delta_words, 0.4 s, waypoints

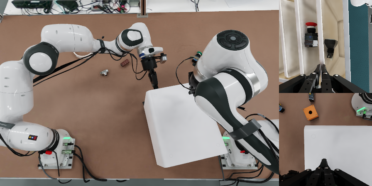R 211 676 254, 1 100 0, 24 0 -97, 1. L 69 800 311, 26 33 -91, 5 -94 -33, 8. Camera 1035, -2 94 35, 100 2 0

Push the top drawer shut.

R left 19 down 39 near 12 cw 2 tipleft 1 close 1 L right 3 down 8 away 8 tipnear 1 ccw 1 close 1
